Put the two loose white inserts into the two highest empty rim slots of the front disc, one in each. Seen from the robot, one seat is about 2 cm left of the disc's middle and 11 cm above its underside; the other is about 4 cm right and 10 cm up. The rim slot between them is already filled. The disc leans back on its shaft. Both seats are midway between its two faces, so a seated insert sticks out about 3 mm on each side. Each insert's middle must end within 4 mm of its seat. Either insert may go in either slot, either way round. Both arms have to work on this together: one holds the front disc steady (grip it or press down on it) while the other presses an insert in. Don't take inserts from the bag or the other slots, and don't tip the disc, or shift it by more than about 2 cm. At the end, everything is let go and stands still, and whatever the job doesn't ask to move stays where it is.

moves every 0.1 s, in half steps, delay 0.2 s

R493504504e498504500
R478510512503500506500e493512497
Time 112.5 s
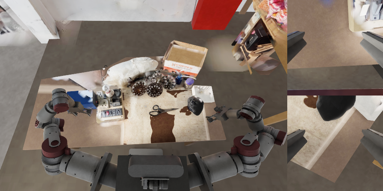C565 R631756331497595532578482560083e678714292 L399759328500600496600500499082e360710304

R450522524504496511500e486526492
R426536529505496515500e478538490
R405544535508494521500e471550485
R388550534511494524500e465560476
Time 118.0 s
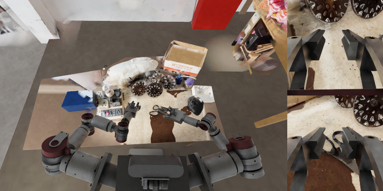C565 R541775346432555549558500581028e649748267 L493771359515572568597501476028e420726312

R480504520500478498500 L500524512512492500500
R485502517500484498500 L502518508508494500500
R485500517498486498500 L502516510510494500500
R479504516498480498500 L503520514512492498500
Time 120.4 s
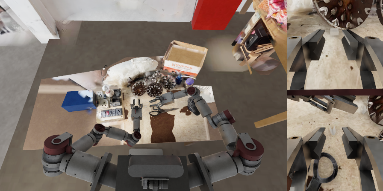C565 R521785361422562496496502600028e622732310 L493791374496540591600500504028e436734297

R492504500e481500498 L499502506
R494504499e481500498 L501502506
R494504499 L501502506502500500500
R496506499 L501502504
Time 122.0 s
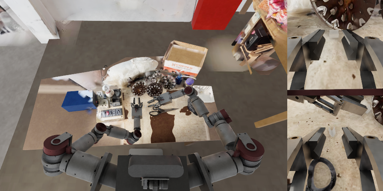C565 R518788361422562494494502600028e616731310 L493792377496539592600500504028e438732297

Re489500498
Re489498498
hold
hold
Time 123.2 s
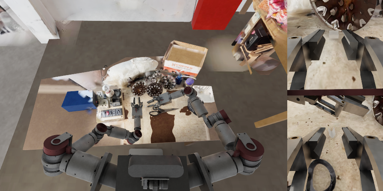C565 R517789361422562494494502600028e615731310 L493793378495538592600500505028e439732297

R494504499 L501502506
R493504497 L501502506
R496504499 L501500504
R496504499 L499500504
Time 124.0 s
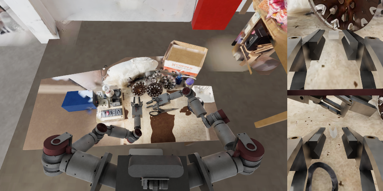C565 R515791360422562493493503600028e612730310 L493794380495539592600500505028e440732297

R496502499e484494501 L501498506
R493502497 L499500504
R496504499 L499500504
R498504498 L501500504
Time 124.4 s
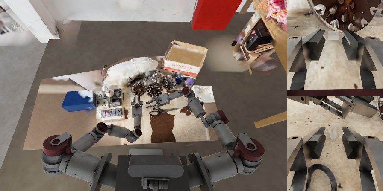C565 R515792360422562492492502600028e611730310 L493794381495539592600500505028e440731298

R496502499 L501500504
R496502501 L501500504
R496502501 L501502504
R498502500
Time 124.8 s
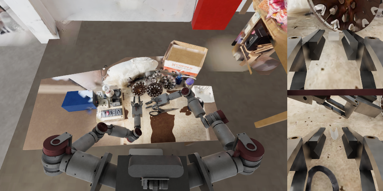C565 R514793359422562492492503600028e610730309 L493794381495538592600500505028e440731298

R498500500498498500495 L500500502498500500495
R500500500498498500495 L498500500498500500495
R498496500500500500491 L498500502500500500493
R500498500500500500491
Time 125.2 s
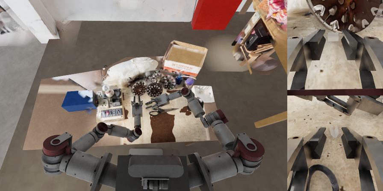C565 R514794359422562491492503600025e609729310 L493794382495539592600500505026e441731298

R502502500500500500491
R500500500500500500493
R500500500500500500495
hold
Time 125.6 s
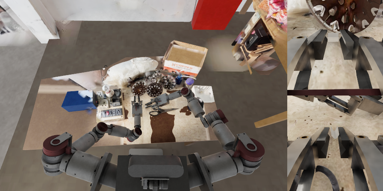C565 R514793359422562491491503600014e609729310 L493794382495539592600500505021e440731298

hold
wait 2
R500500500500500500495 L500500500500500500495
R500500500500500500495 L500500498500500500495
R500500500500500500495 L500500500500500500495
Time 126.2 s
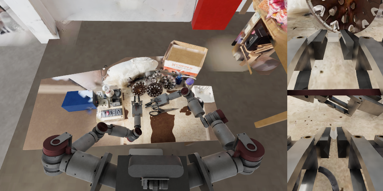C565 R514793359422562491491503600008e609729310 L493794382495539592600500505020e440731298

hold
hold
hold
R500500500500500500506
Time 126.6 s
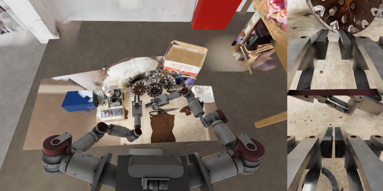C565 R514793359422562491491503600004e609729310 L493794382495539592600500505016e440731298

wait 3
R504488501 L501496496
R509478502498502500500 L501494494
R513474504 L502494491
R513476502498504500500 L502494491
R515478505496508499500 L504492491500502500500
R518480507494512499500 L506490491500504500500
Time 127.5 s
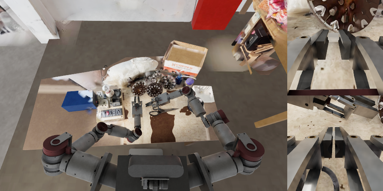C565 R515788360422562492493505600004e611730310 L493793381495539592600500505016e440731298

R516478509492514502500 L506490491
R518480509492514502500 L506490491500504500500
R511488504496508501500 L507494495
R511490506494512499500 L509494496500506500500
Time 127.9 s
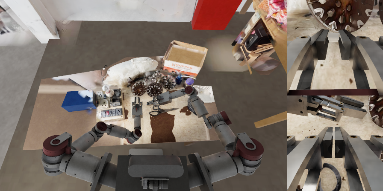C565 R518783361421561496503511599004e616732308 L495791378498539592600500503016e439731299

R516484509486520501500 L521492492500510500500
R516486511488520502500 L521492494500510500500
R516488511488520502500 L522494498500510500500
R516488511486524501500 L526496499502512500500
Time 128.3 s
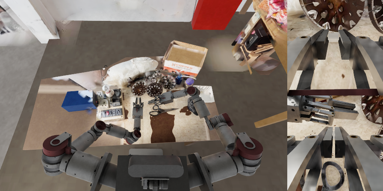C565 R520780362420560499513518598004e619734306 L497790377502540592600500498016e437730301

R514492509490518500500e505514483 L522496498502510500500
R514494509490518500500e503514483 L522498498500512500500
R514490509484524501500 L526498499500514500500
R512492508490518502500 L521498502502510500500
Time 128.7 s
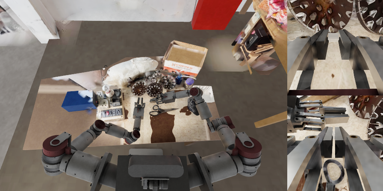C565 R523777365420560507528527592004e622736303 L502790376509539592600500490016e436730302

R512494510490518502500 L522498500502510500500
R514492511486524501500 L526498499500514500500
R514492509490520500500 L521498502500510500500e497488515
R514492509490520502500 L521498502500510500500e500490512
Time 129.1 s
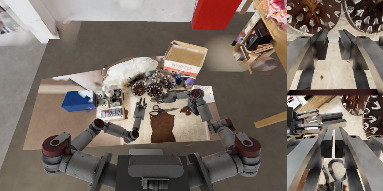C565 R525775366421560513541537584004e623739301 L508790376517539591598499482016e435729304

R514490511486524503500 L528496499502514502500
R512492510488518500500 L520496500502510500500
R512492510488518500500 L522498500500510500500
R515488513486522501500 L526498499500512500500
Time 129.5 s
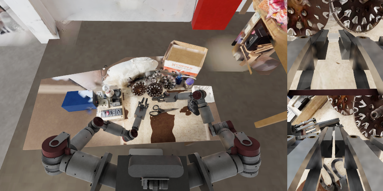C565 R527773369423560519553545572003e624740298 L512789376525539589596500474016e434727306

R512492510490518500500 L522498500500510500500
R512492510490518500500 L522498500500510500500
R514490511486524503500 L526498499502514500500
R512490508490518502500 L520498500502512500500
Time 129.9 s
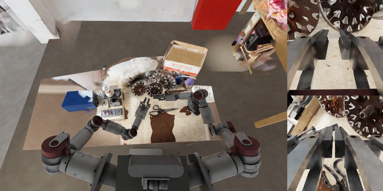C565 R530771371426562525562551559003e624740298 L517789375531539587594499466016e433726308

R512492508490518500500 L521498502500510500500
R514490511486524501500 L528498499500512500500
R512490510490518500500 L522498500502510500500
R510490508490518502500 L522498500502510500500
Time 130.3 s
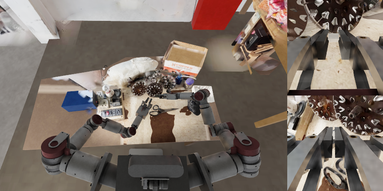C565 R533769374430564531570557543003e624741297 L523789375539539584591499458016e432725309

R513488512486524503500 L526498499500514500500
R510490508488518500500 L522496500500512500500
R510490508490518500500 L521496502500510500500
R514486511486524501500 L526498499500512500500
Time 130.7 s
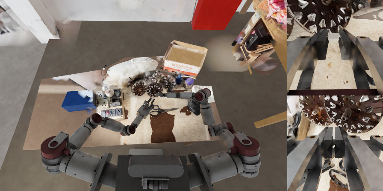C565 R536768375434566535575561526003e623741297 L527789375546538580587499451016e431724311

R512490510490518502500 L522498500502510500500
R510488510490518502500 L522498500502510500500
R513488512486522501500 L526498497500512500500
R510488510490518500500 L522496500500512500500
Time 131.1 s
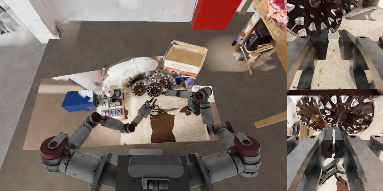C565 R539765378439569538577563509003e621740299 L532789374552538576583499444016e431722312

R508490509490516502500 L518498500502510500500
R510490508488518502500 L520498500502510500500
R510490510488518500500 L522500498500510500500
R505492507494512499500 L514498499500506500500
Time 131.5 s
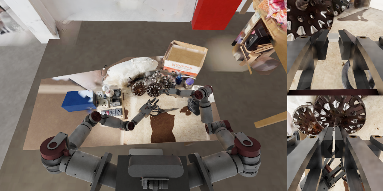C565 R541764379444572540576564492003e618738301 L537788374558537572578498438016e431721313

R504492507494512501500 L512500500500506500500
R506494509490514502500 L514502499500508500500
R508494509490514502500 L514502499502508502500
R506494509492514502500 L512502500502506502500
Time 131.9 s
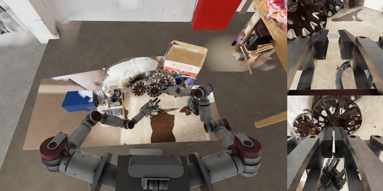C565 R543762381448575541574564479003e615736303 L540789373562538569575498434016e431720314

R504496509492514500500 L512506500
R504498507492512500500 L510506498500504500500
R502498508494510501500 L507508496
R502498508494510501500 L506508499500504500500
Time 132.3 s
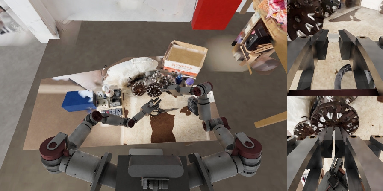C565 R544761383452577542571562467003e613734305 L543789374564537567572499431016e432720314

R502498508494510501500 L506506499
R501498506496508501500 L504504499
R501500504 L502504500
R499502504
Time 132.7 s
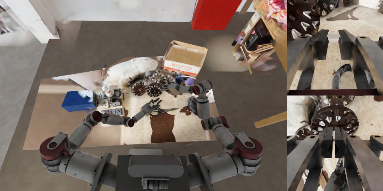C565 R545761385454578542567561459003e611732306 L544791374566537566571499430016e433720313

R499504504498502498500 L502502498
R498504502 L502504498
R498502502500502500500
R499504504
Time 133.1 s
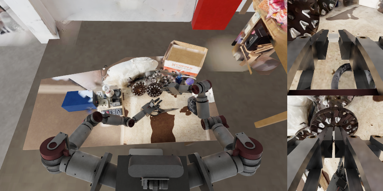C565 R545761386455579542567561457003e610732306 L544791374566537566571499430016e433720313

R499504504498502500500 L500502500
R498504502e485498497 L502502500
R498502502498502500500e485500495 L502504500
R496502501 L500504500
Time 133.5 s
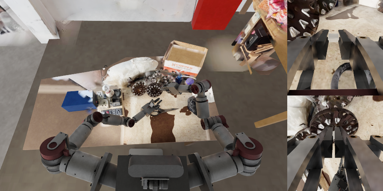C565 R544762386456579542566560456003e609732307 L544791374566537566571499429016e433721312

R496504503498502500500 L500504500
R496504503
hold
hold
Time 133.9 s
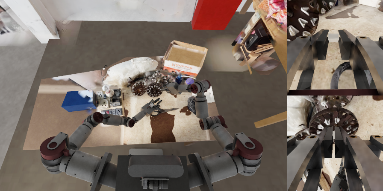C565 R544763387456580541566560454003e607731306 L544792374566537565571499429016e434721312

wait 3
L500502500
L500504500
L500506500
L500506500
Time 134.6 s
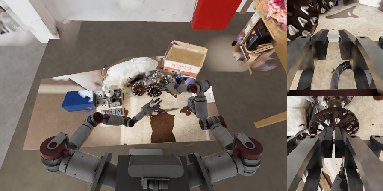C565 R544763387456580541566560454003e607731306 L544792374566537565571499429016e434721312

L500504500
hold
L500502500500502500506
L500502500500502500506
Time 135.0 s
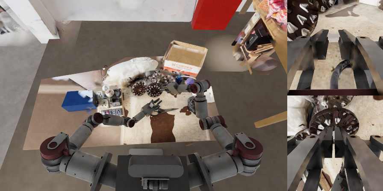C565 R544763387456580541566560454003e607731306 L544793374566537565571499429016e434722311

L500500500500500500505
L500500500
hold
hold
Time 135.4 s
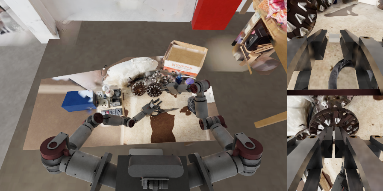C565 R544763387456580541566560454003e607731306 L544794373566537565570499429021e434722311

L500500500500500500513
L500500500500500500513
L500500500500500500509
hold
